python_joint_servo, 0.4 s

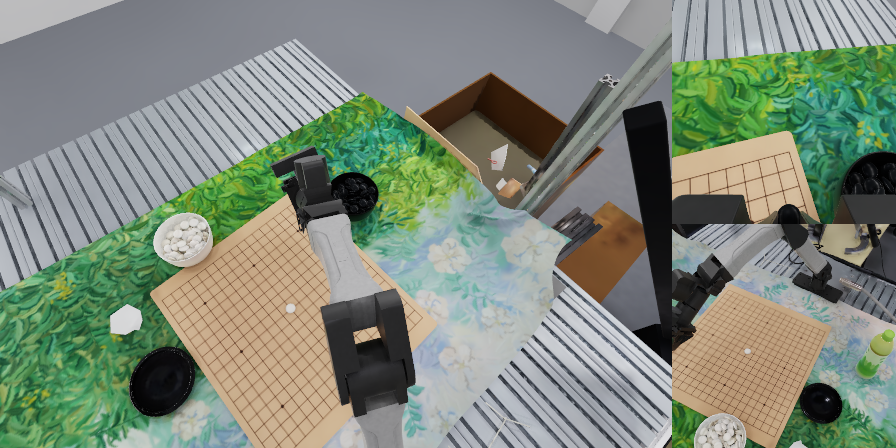R joints -23 130 103 -15 -6 -12, 544 -226 87, 72 -20 -66, -19 -98 9, 17. Camera 150 -2 805, 39 -30 -87, -61 -79 0
arm.servo_j([-0.408, 2.267, 1.800, -0.259, -0.104, -0.211])
arm.gripper.move(0.017)

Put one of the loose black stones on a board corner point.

arm.servo_j([-0.351, 2.204, 1.581, -0.007, -0.021, -0.030])
arm.gripper.move(0.016)
